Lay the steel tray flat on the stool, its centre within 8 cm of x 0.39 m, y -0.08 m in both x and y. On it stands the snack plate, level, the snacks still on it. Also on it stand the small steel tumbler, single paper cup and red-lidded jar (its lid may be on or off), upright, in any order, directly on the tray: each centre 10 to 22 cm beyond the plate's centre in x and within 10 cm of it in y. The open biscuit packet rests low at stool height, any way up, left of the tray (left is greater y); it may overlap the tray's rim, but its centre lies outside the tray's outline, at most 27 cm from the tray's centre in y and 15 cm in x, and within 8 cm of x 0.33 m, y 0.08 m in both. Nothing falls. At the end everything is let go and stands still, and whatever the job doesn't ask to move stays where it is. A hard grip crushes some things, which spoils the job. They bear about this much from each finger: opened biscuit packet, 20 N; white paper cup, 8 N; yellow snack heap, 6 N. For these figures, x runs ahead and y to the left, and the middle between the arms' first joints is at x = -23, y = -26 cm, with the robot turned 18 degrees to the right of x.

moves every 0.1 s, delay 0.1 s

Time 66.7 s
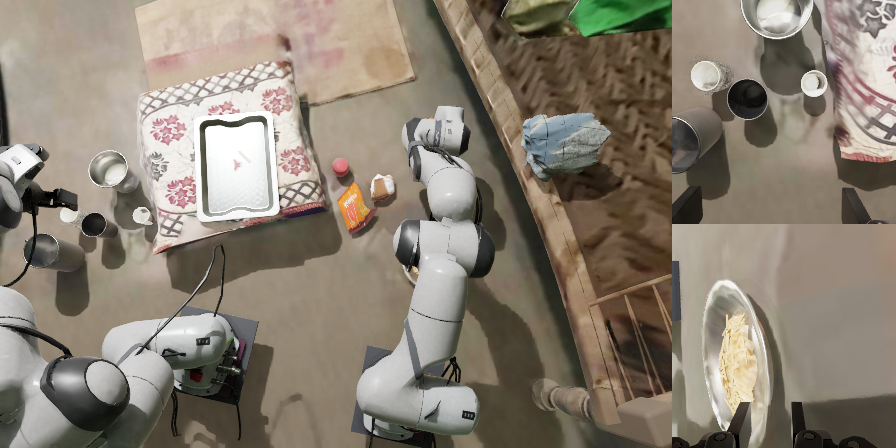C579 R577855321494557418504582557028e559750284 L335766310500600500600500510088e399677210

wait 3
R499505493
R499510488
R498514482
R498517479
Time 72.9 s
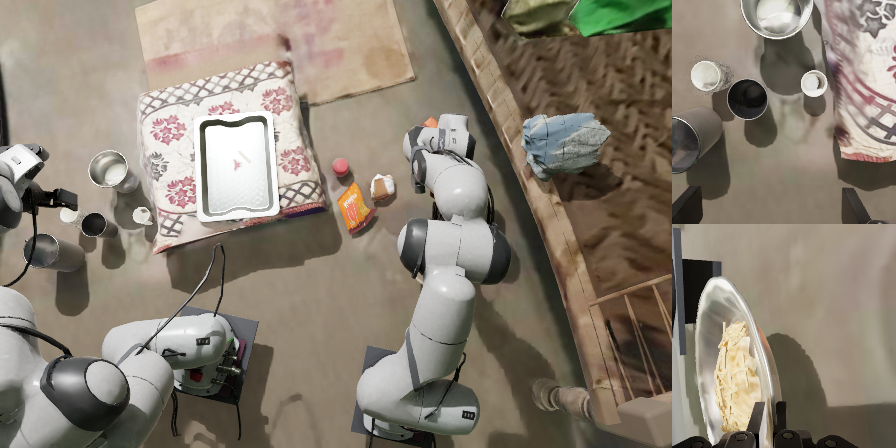C579 R575839307493554416504584554009e557725279 L335766310500600500600500510088e399677210

R457474511501515500491
R450475513501516500491
R460483510501513500491
R459486509500513499491
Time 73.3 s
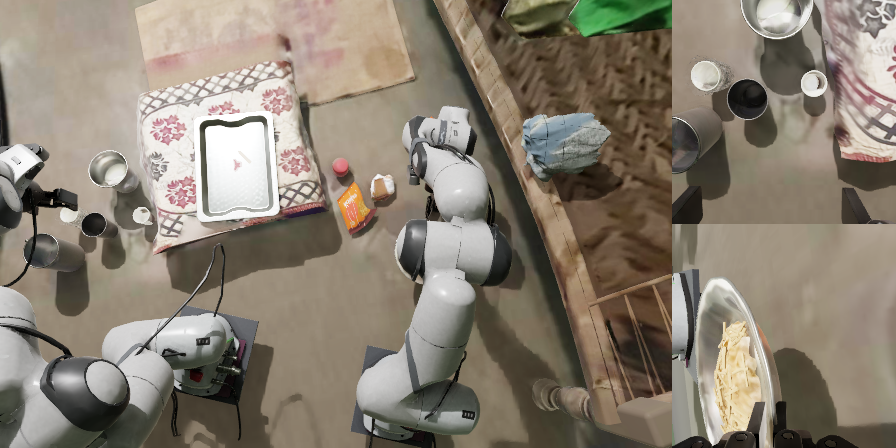C579 R565831310484554418510584554009e556721277 L335766310500600500600500510088e399677210

R456488509500515499491
R450487510499516499491
R459489508499514499491
R458488509499514499491
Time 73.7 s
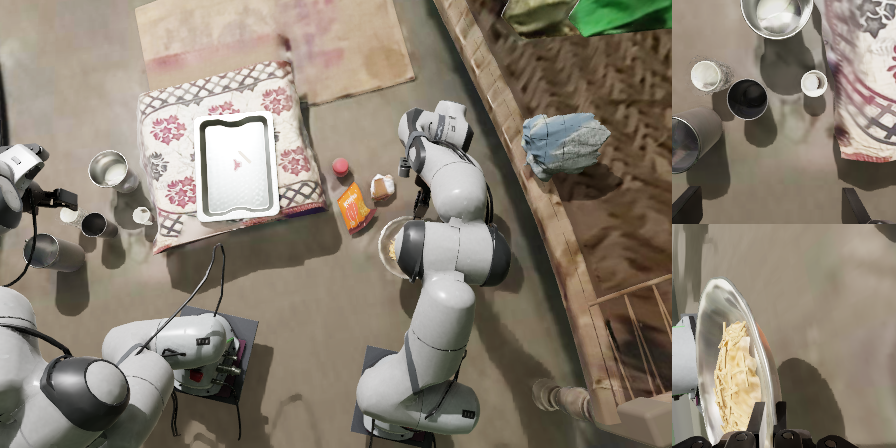C579 R554828313475554420515584552009e555720277 L335766310500600500600500510088e399677210

R455488510500515499491
R449487511500517499491
R458489508500514499491
R457489507500514499491
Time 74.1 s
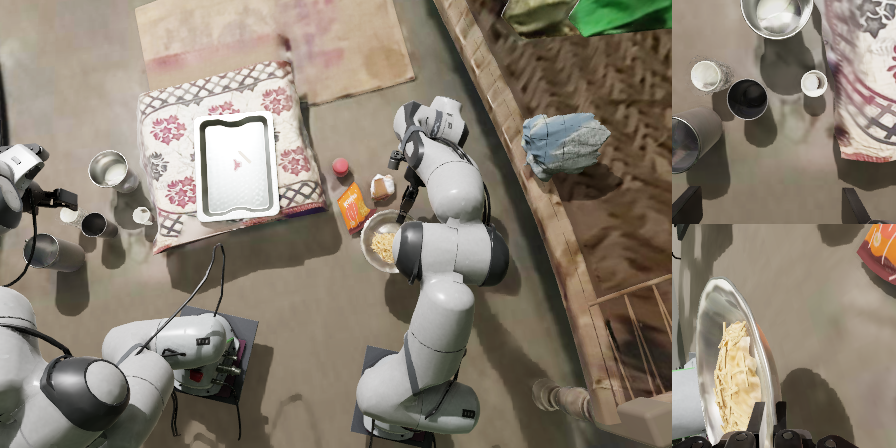C579 R543824317466554423521584550009e554718276 L335766310500600500600500510088e399677210

R455490508500515499491
R449491510500517499491
R458494508500515498491
R457495509500515498491
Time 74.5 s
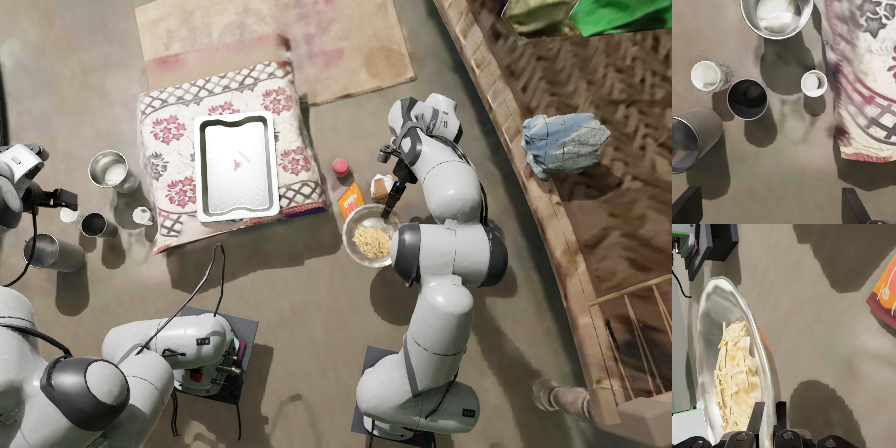C579 R531821319458553426525585547009e552716275 L335766310500600500600500510088e399677210

R455495510501516498491
R450493512501518498491
R459495509501515498491
R458494509500515497491
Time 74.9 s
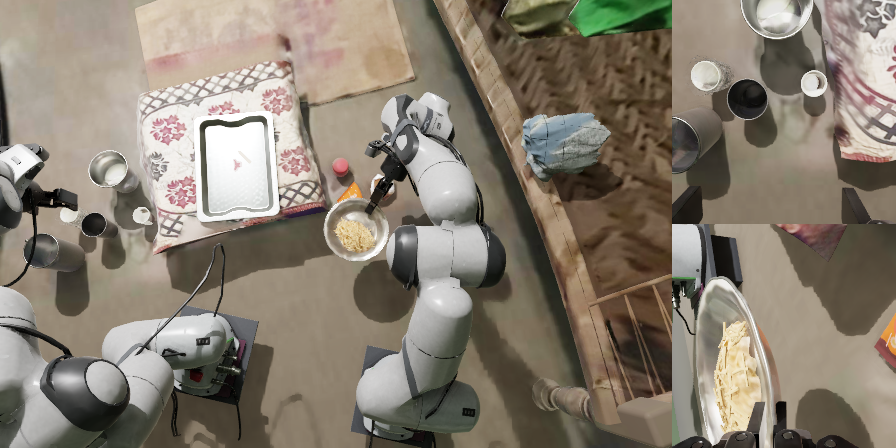C579 R520818323450553431530585544009e550713274 L335766310500600500600500510088e399677210

R456493510500516497491
R450493512500518498491
R460495509500516498491
R459494509500516498491
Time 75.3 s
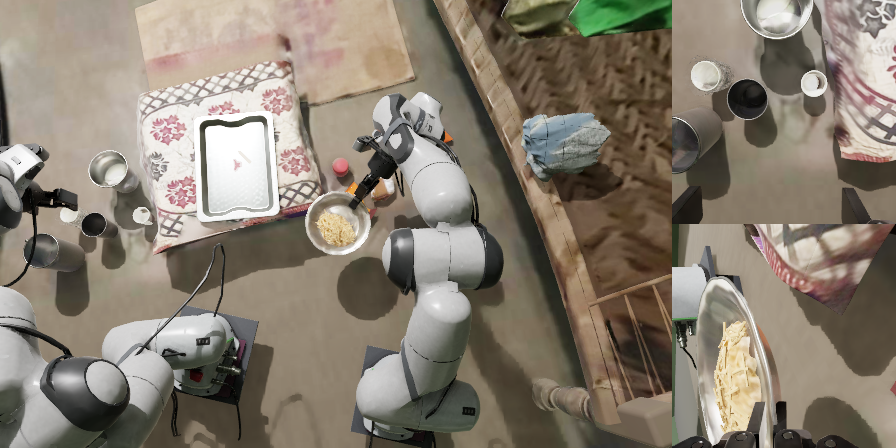C579 R508816326444553437534585541009e548711273 L335766310500600500600500510088e399677210

R457494510500517497491
R452493513500519498491
R461494510499516497491
R460494509499516497491
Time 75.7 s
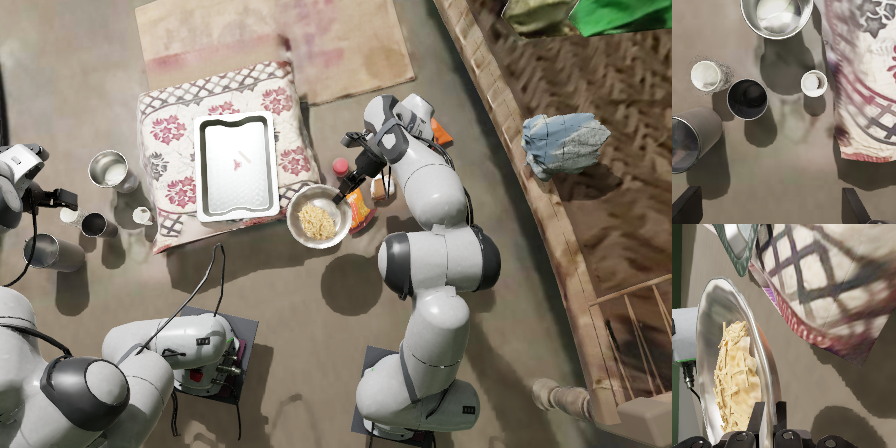C579 R497814329437553444538584537009e546708271 L335766310500600500600500510088e399677210

R458494510499517497491
R453494513499519498491
R463495510499516498491
R462495510499516497491
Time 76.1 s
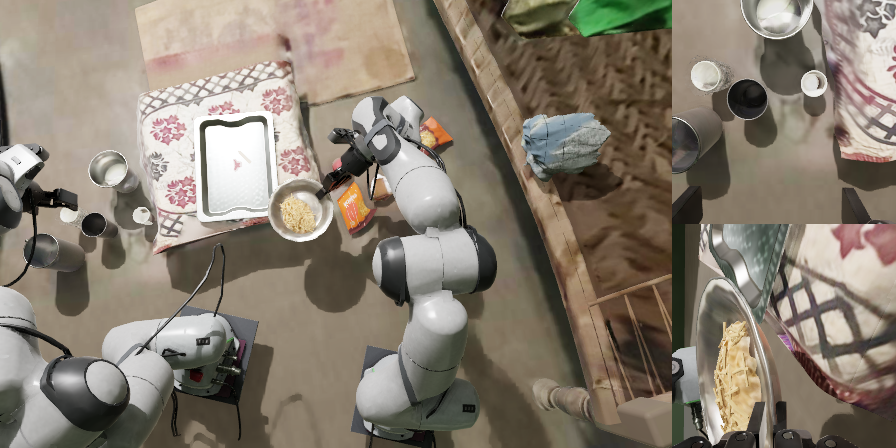C579 R485811332431553451542584533009e543705269 L335766310500600500600500510088e399677210

R460495511498517497491
R455494513498519498491
R464496510498516498491
R463496510498517497491
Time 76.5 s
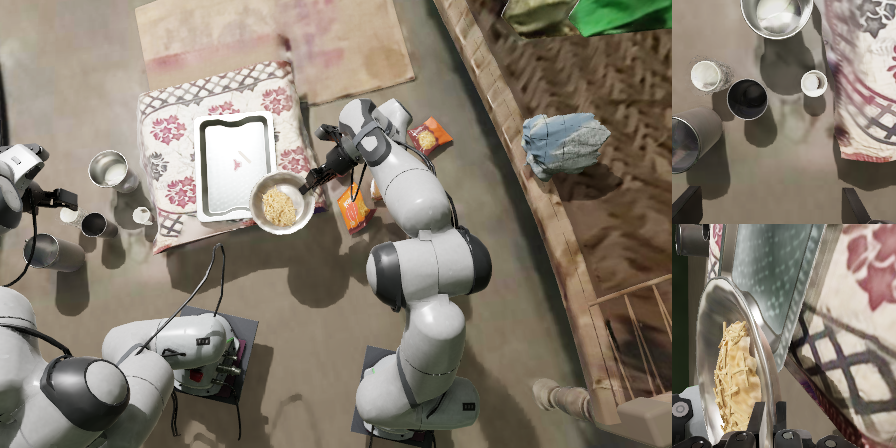C579 R473810335426553459545585528009e540703267 L335766310500600500600500510088e399677210

R462496511498518497491
R457496513498519498491
R466497510498516498491
R465498510498517497491
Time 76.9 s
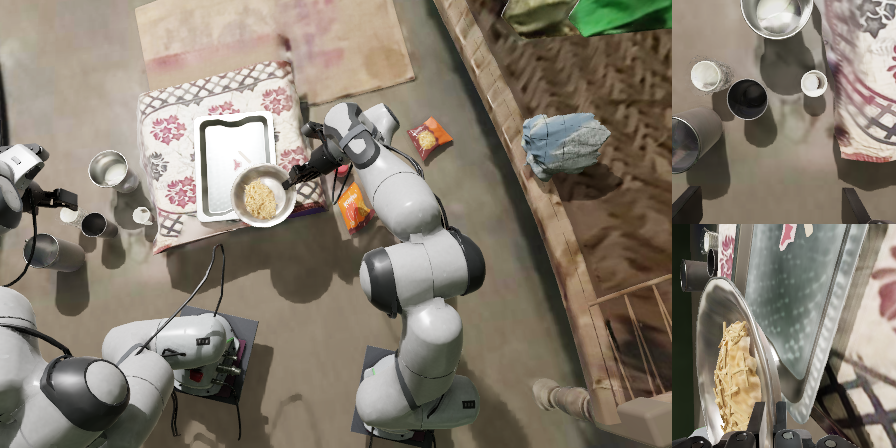C579 R461808338422553467548585524009e536702266 L335766310500600500600500510088e399677210

R463499512497518497491
R459499514497519498491
R468500510497516498491
R467504510497517498491
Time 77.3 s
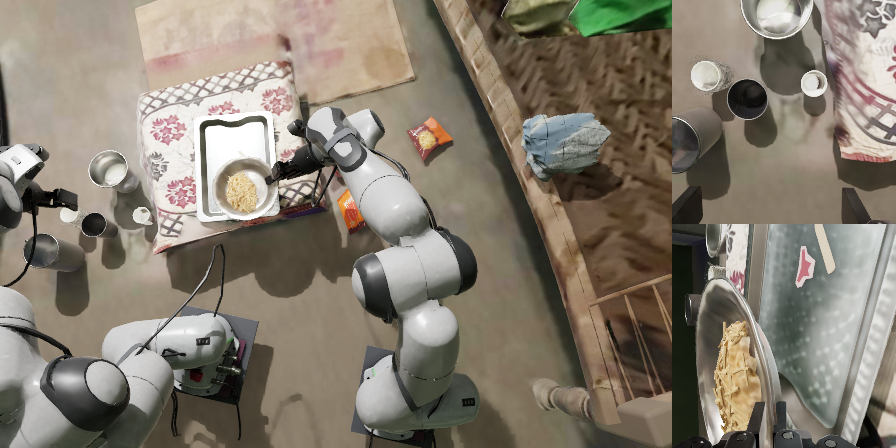C579 R449807341419553476550585518009e533701265 L335766310500600500600500510088e399677210

R466507512497518497491
R470508512497517498491
R477517509497515497491
R484524508496514498491
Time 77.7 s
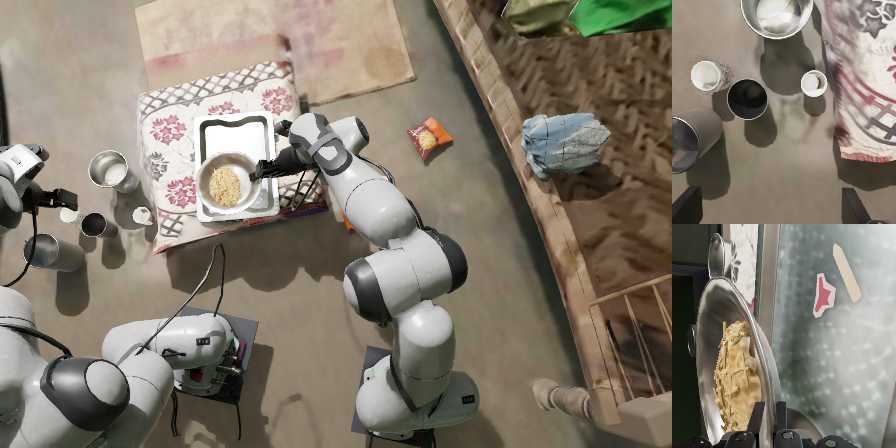C579 R439807343417554485552584514009e529701264 L335766310500600500600500510088e399677210

R493524508496512498491
R498528507496510498491
R501528507497508498491
R501527507497507498491
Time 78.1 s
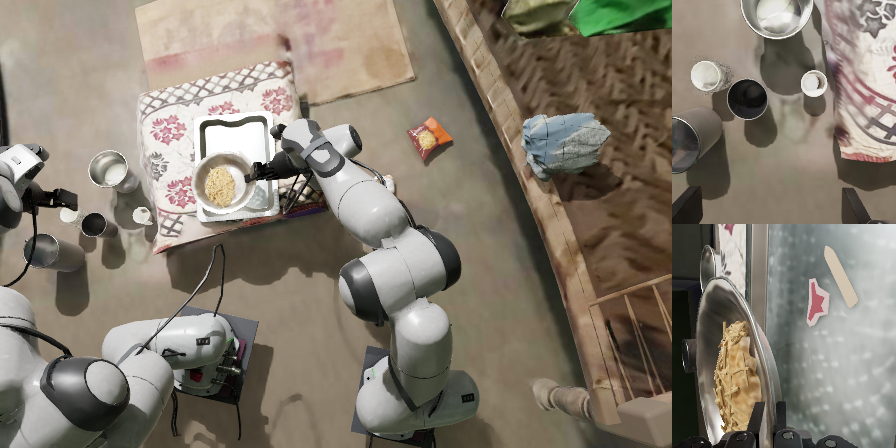C579 R437813344417555488554584510009e528702265 L335766310500600500600500510088e399677210

R500521507498506498491
R499519508499506497491
R498517509500506496491
R498517509500506496491
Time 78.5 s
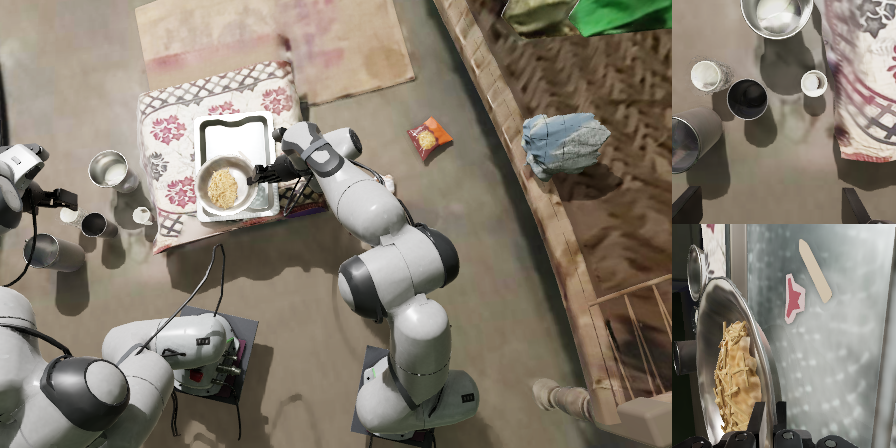C579 R438816343418556488555583509009e527704266 L335766310500600500600500510088e399677210

R499518508500505495491
R500519508499505494491
R501521508499505493491
R502518508499505494491
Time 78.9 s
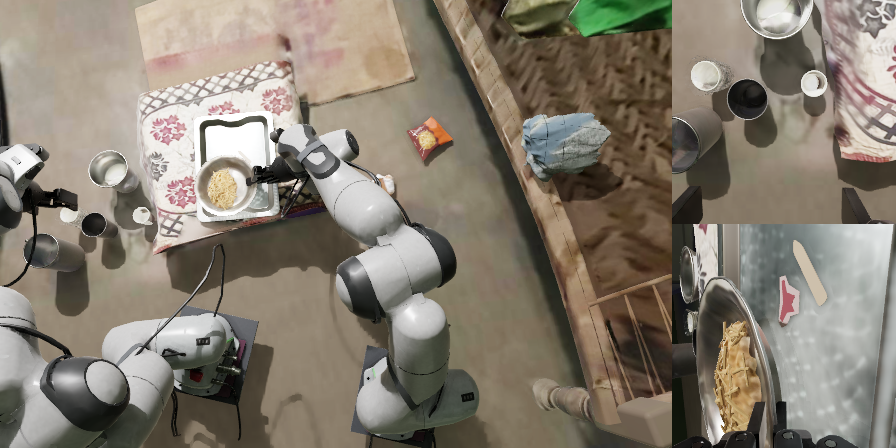C579 R437818343419558490557581510009e526704266 L335766310500600500600500510088e399677210

R503516508498505495491
R503514508498505495491
R504513508498505496491
R504512508498505496491
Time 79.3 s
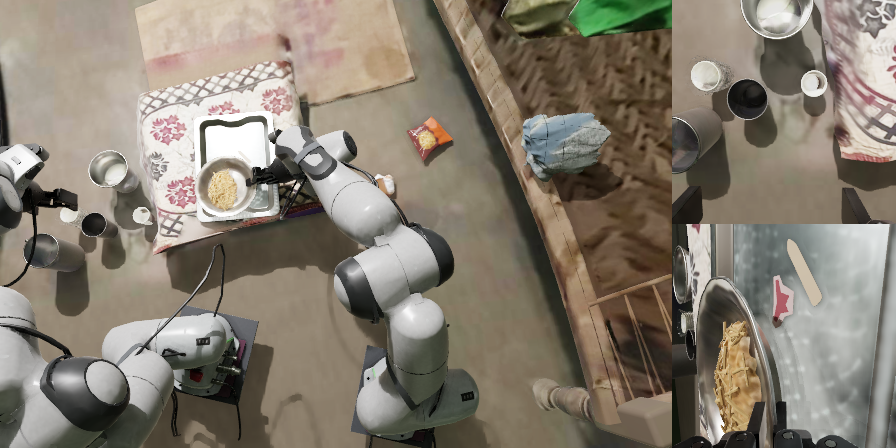C579 R436819343420559490558581510009e525704266 L335766310500600500600500510088e399677210

R503512508498505496491
R502510506498504497491
R501507504498502498491
R501506503499501498514
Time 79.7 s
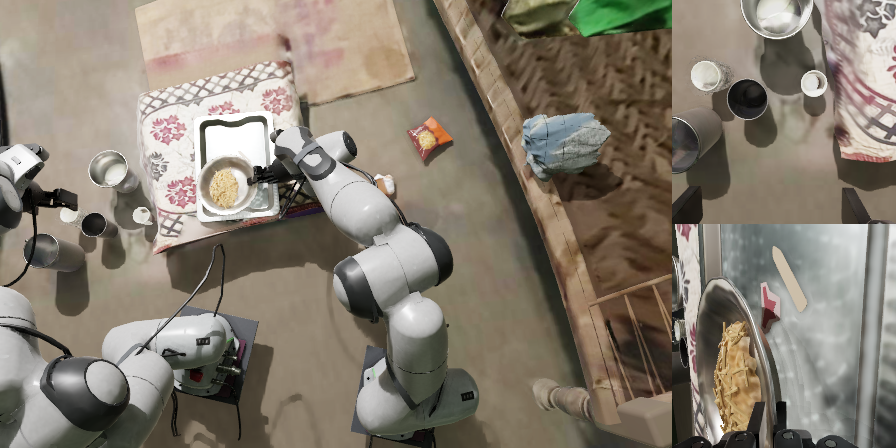C579 R437821345421561492560580506009e525705267 L335766310500600500600500510088e399677210

R502506503500501498511
R502506501500500499511
R501504500500500500510
hold
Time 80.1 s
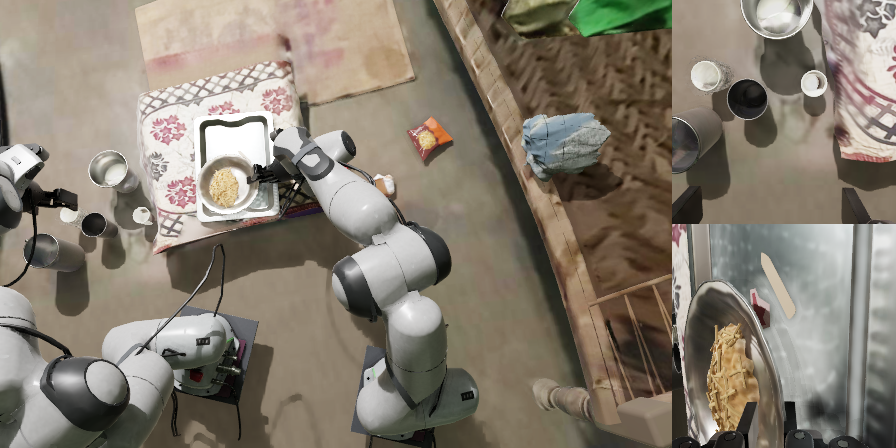C579 R437822346422562492562578506020e525706267 L335766310500600500600500510088e399677210

hold
hold
hold
hold
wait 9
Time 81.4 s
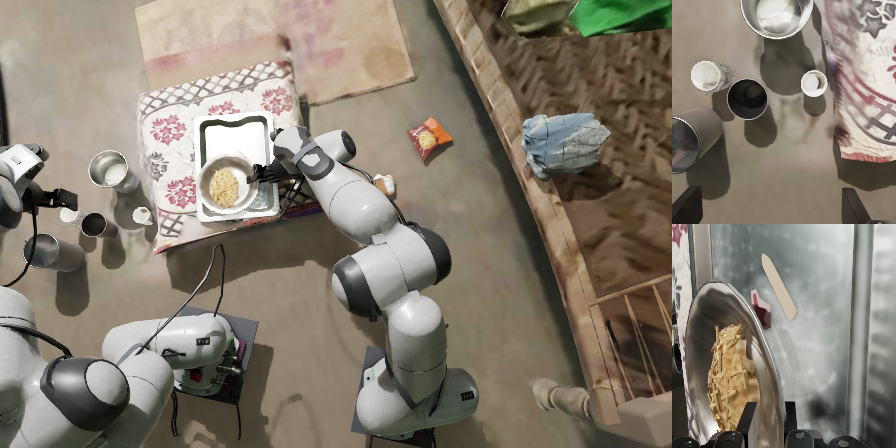C579 R437822346422562492562579506020e525706267 L335766310500600500600500510088e399677210

hold
hold
hold
R507498499
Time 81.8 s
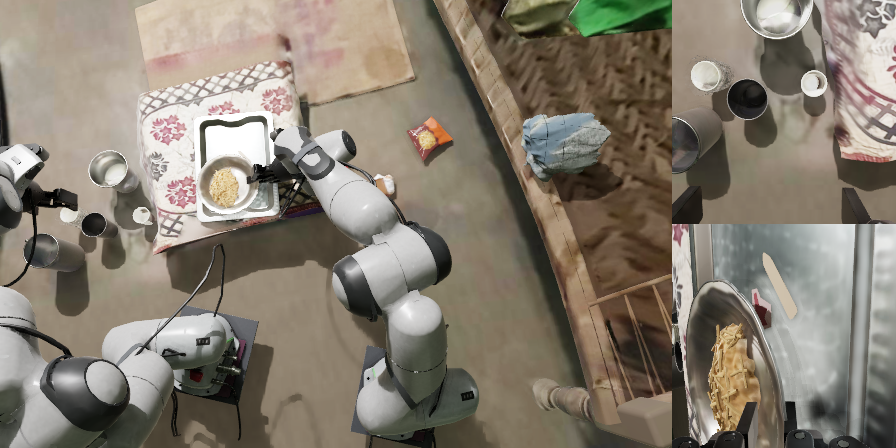C579 R437822346422561492561579506020e525706267 L335766310500600500600500510088e399677210

R513496500
R521493501
R528489502
R533480503
R536470502
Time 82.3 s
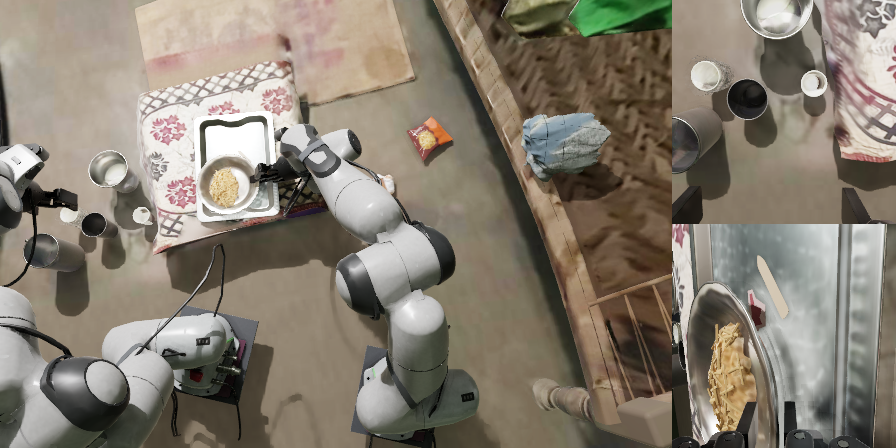C579 R442822347420560491560580505020e527705267 L335766310500600500600500510088e399677210

R535461499502500495500
R531453497503500494500
R537459495504500490540
R544468493504501488540
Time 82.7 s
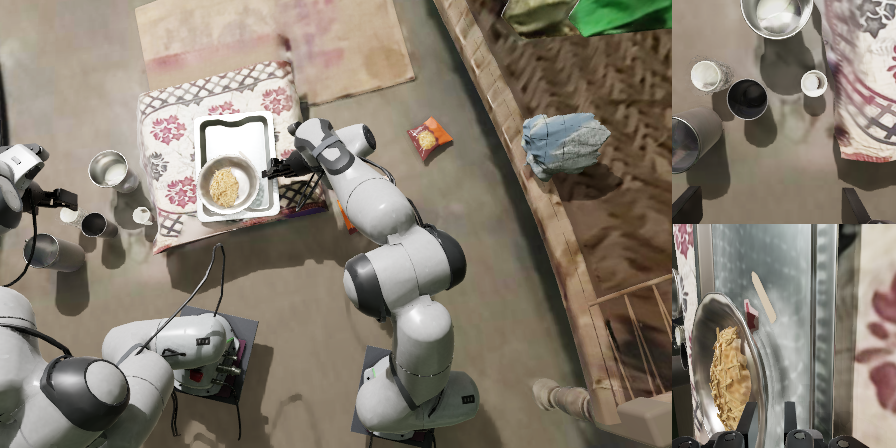C579 R451816349422562493561579507022e530701265 L335766310500600500600500510088e399677210

R544478492503502488540
R547487493503503488540
R549494495504503487540
R552498497505503486536
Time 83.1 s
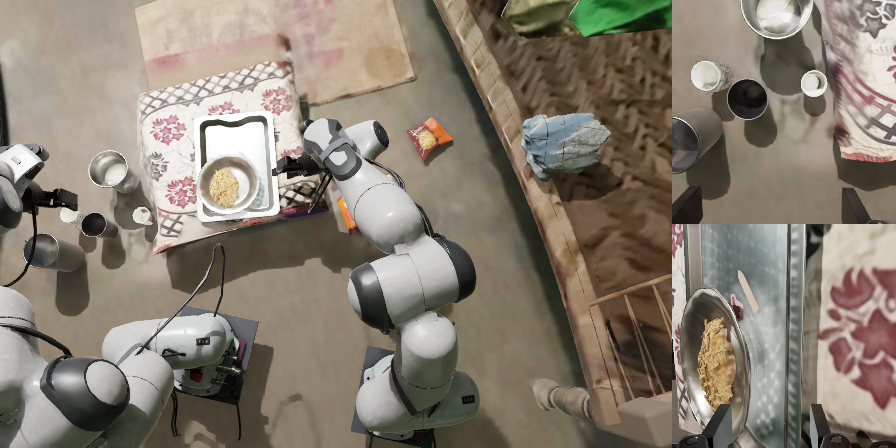C579 R463815348427568495568573509061e532696261 L335766310500600500600500510088e399677210

R541495498505503488526
R541495499505503488517
R543496499506503488507
R548499500507503486500
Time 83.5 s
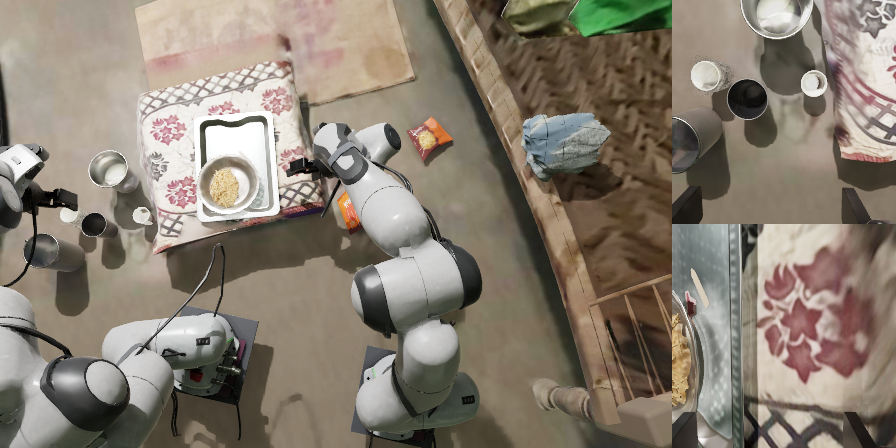C579 R474819348434575497575566509088e534695259 L335766310500600500600500510088e399677210

R540496500507503489500
R541496500507502489500
R543497500507502488500
R548499501508502487500
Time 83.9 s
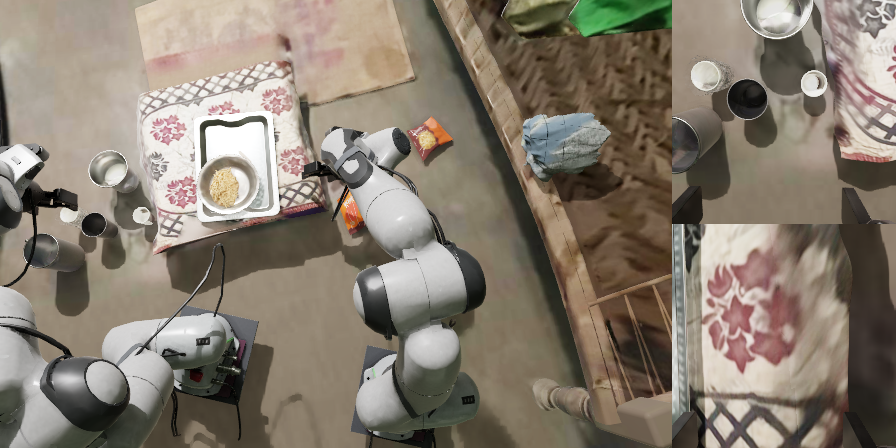C579 R486824348441581501581559509088e534694258 L335766310500600500600500510088e399677210

R539495501507502489500
R540496501507502489500
R542497501508502488500
R547499502508502487500
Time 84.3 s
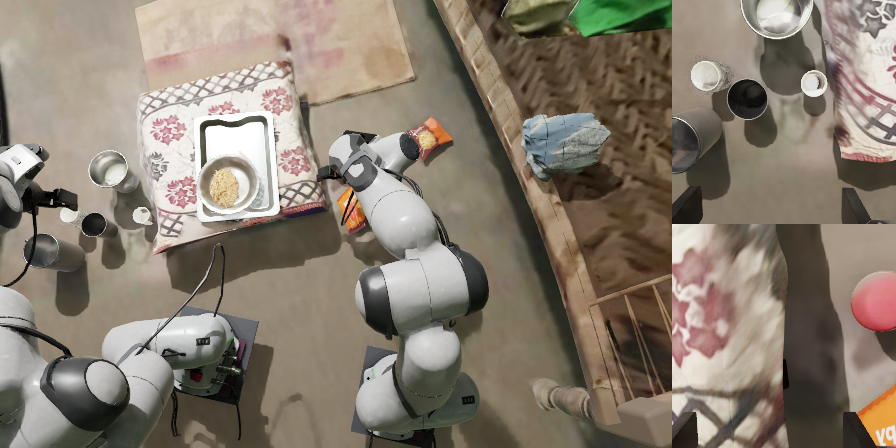C579 R497829348449586505586550510088e535693258 L335766310500600500600500510088e399677210

R538496501507501489500
R539496502507501489500
R540498503508501489500
R545501504508502487500
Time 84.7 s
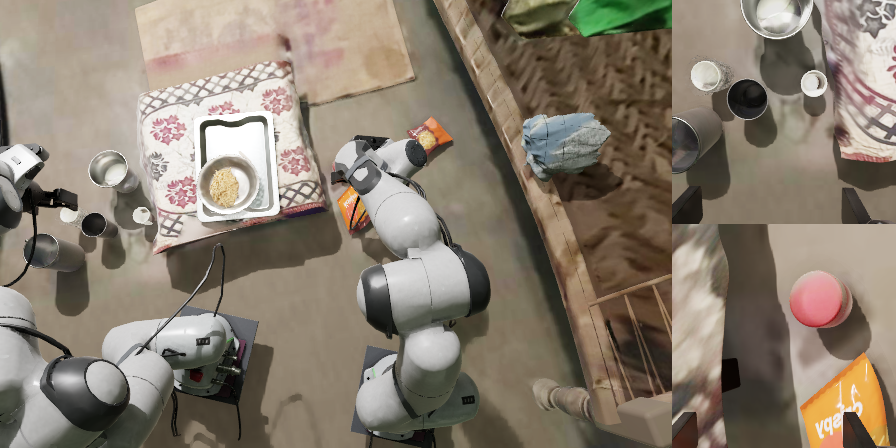C579 R508833348457590509590542510088e536693258 L335766310500600500600500510088e399677210

R537499503507501489500
R538502504507501489500
R539505506507501489500
R544509507508502488500
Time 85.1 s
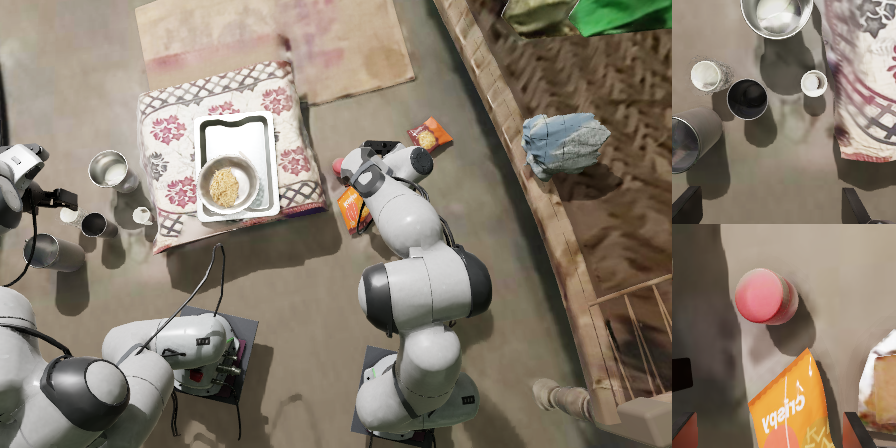C579 R519838347465593513594533510088e537694258 L335766310500600500600500510088e399677210

R536506507507501490500
R535509508507501490500
R531508509507501490500
R530508510507501490500
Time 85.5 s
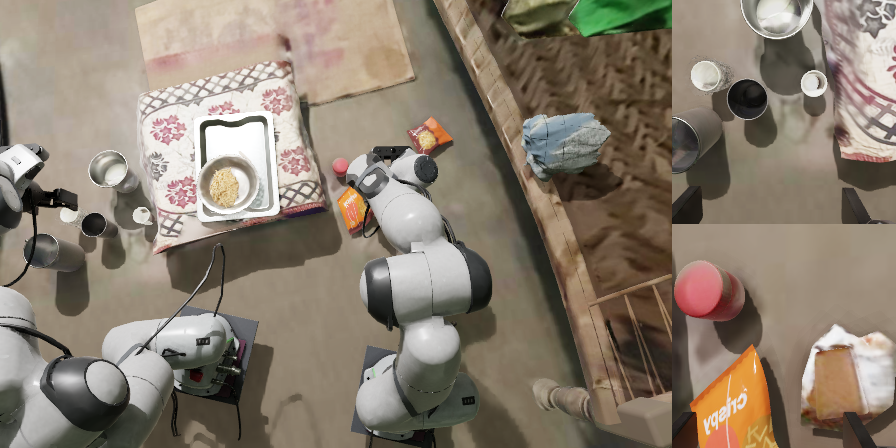C579 R529844347474595517596525511088e537696261 L335766310500600500600500510088e399677210

R526506509506502491500
R520501510506502493500
R515499510506501494500
R511497511506501495500
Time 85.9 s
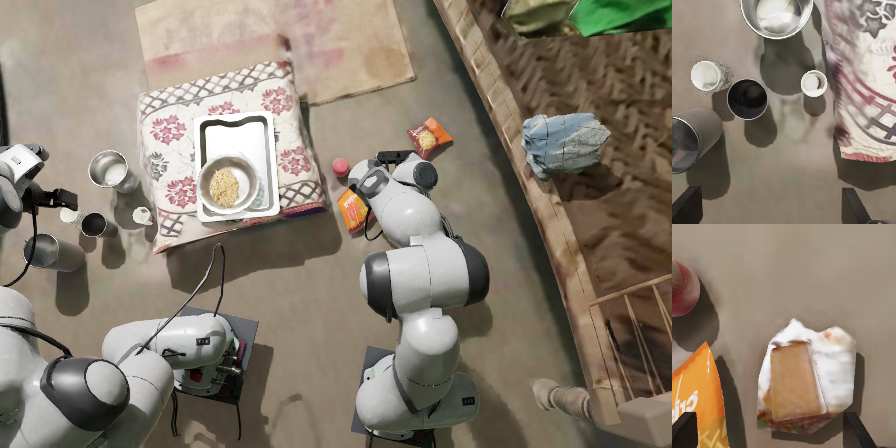C579 R535850347480596519598518511088e537699263 L335766310500600500600500510088e399677210

R509497511506501496500
R507496512506502497500
R506496512506502497500
R505496513505502497500
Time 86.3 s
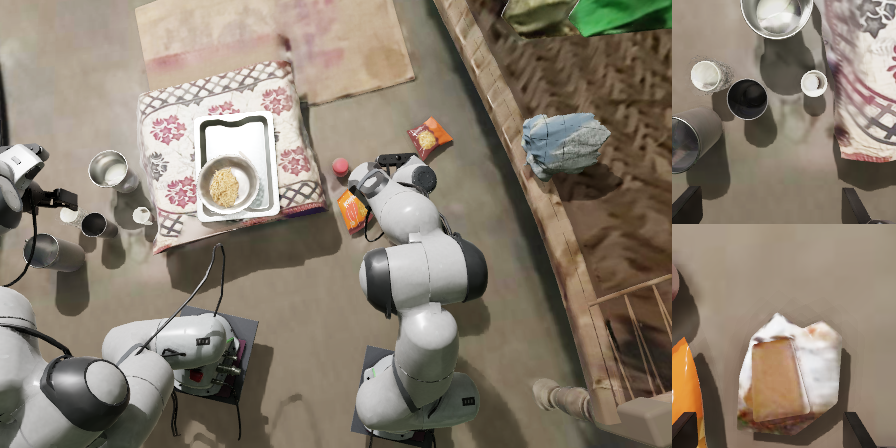C579 R537853346483597520598515511088e537701265 L335766310500600500600500510088e399677210

R505496514505502497500
R504494515506501497500
R503491516506501498500
R502488516506501499500
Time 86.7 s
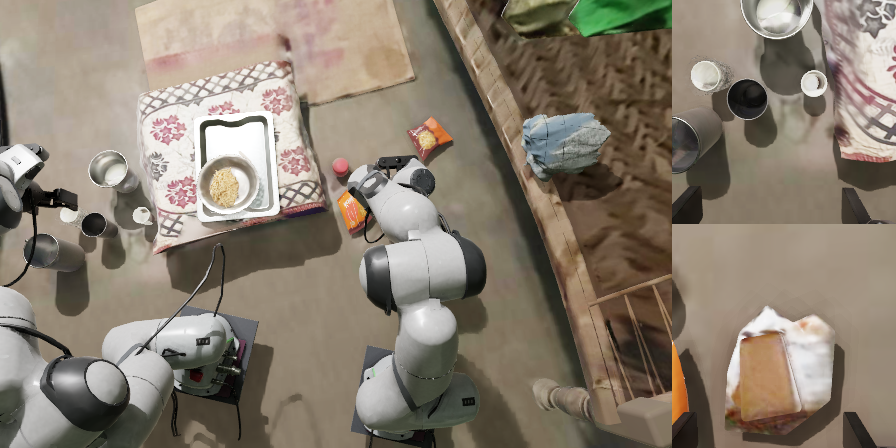C579 R538855345485597520599513511088e538702266 L335766310500600500600500510088e399677210

R502486517505502499500
R502485517505502499500
R502485516505502499500
R501487513504502499500
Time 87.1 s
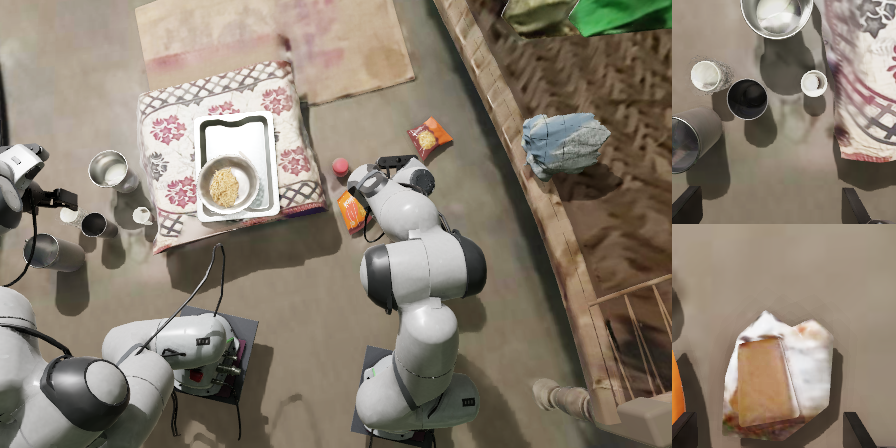C579 R539854348485596522599513511088e538702267 L335766310500600500600500510088e399677210

R500490507503501500500
R499493502
R499495499
R500496498
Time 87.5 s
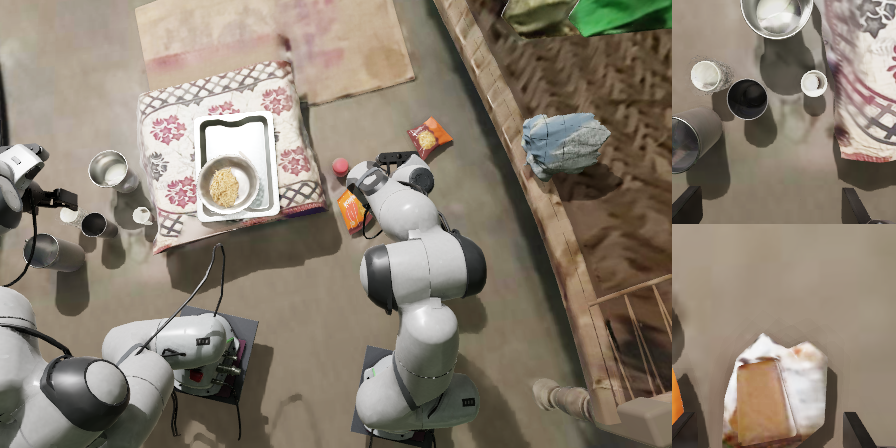C579 R538853350486596525599512510088e538702266 L335766310500600500600500510088e399677210

R500497497
R500498496
R500499495
R500500495
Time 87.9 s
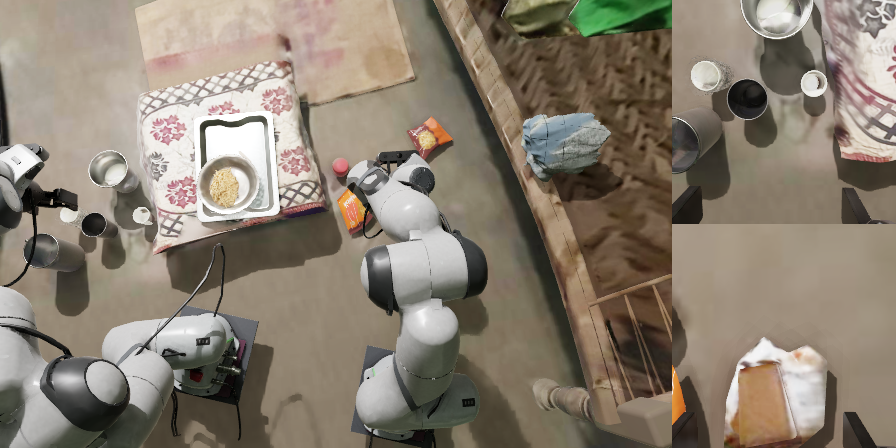C579 R539852350486596525599512510088e538702266 L335766310500600500600500510088e399677210

R500500496
R499500498
hold
hold
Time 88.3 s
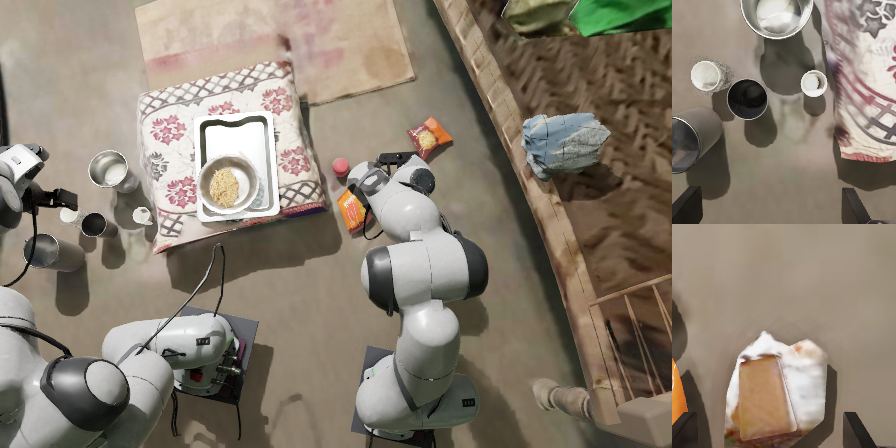C579 R539852349486596525599512510088e538701266 L335766310500600500600500510088e399677210

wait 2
R499507502500503500500
R498514504500507500500
R498522506500506499500
R498530509500505499500
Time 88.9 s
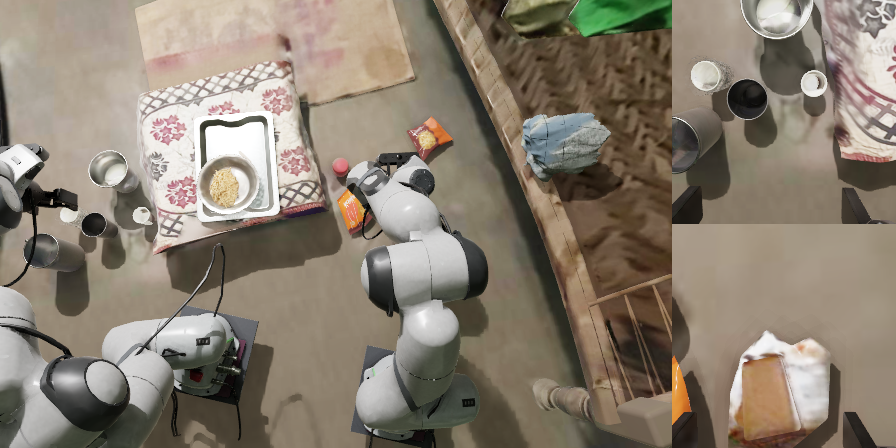C579 R538852349485596525599513508088e538702266 L335766310500600500600500510088e399677210

R499533511500504499500
R499534515500503499500
R500532516500503499500
R501530517
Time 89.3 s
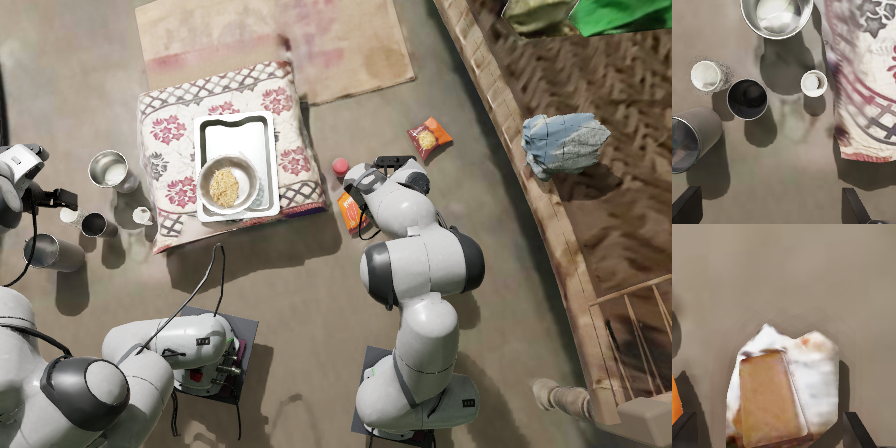C579 R537859349486596524599513506088e538706269 L335766310500600500600500510088e399677210

R501524516
R501518514
R502514513
R502511511
